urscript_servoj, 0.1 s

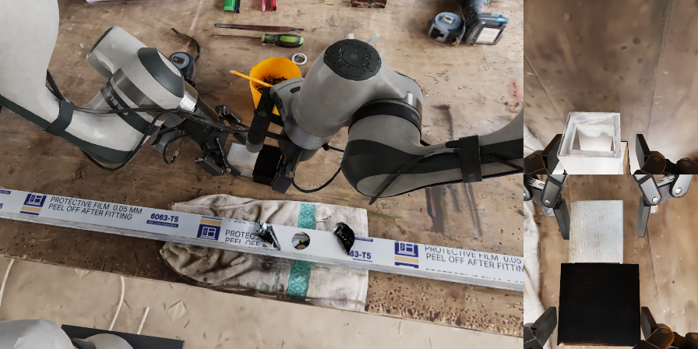R joints 139 -72 -110 -128 -87 132 1, 430 39 22, 4 27 -96, 99 -16 0, 89. L joints 20 27 -29 -137 -50 150 -43, 448 126 20, -8 -57 -82, 99 -14 0, 78. Camera 77 7 698, 44 9 -89, 12 -99 -5
servoj([2.4326, -1.2521, -1.9250, -2.2290, -1.5232, 2.3062, 0.0256]) # right
rq_move(1) # right
servoj([0.3415, 0.4750, -0.5032, -2.3824, -0.8799, 2.6177, -0.7519]) # left
rq_move(31) # left

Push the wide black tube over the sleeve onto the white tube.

servoj([2.4287, -1.2462, -1.9189, -2.2329, -1.5134, 2.2975, 0.0234]) # right
rq_move(0) # right
servoj([0.3433, 0.4334, -0.5006, -2.3985, -0.8755, 2.5933, -0.7645]) # left
rq_move(32) # left
